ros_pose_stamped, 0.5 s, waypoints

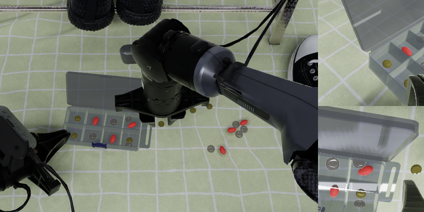R 302 -24 41, -1 -2 -100, 6 -100 1, 22. L 270 145 31, 61 -65 -45, -72 -69 1, 0. Camera 12 -1 714, 42 -3 -91, -1 -100 2
right_pose: {position: {x: 0.3024, y: -0.0240, z: 0.0408}, orientation: {x: 0.999, y: 0.031, z: -0.007, w: 0.008}}
right_gripper: {position: 0.0215}
left_pose: {position: {x: 0.2695, y: 0.1445, z: 0.0305}, orientation: {x: 0.785, y: -0.333, z: 0.479, w: 0.209}}
left_gripper: {position: 0.0000}

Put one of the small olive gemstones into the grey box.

right_pose: {position: {x: 0.3012, y: -0.0249, z: 0.0098}, orientation: {x: 0.999, y: 0.031, z: -0.009, w: 0.010}}
right_gripper: {position: 0.0156}
left_pose: {position: {x: 0.2715, y: 0.1464, z: 0.0240}, orientation: {x: 0.791, y: -0.330, z: 0.473, w: 0.203}}
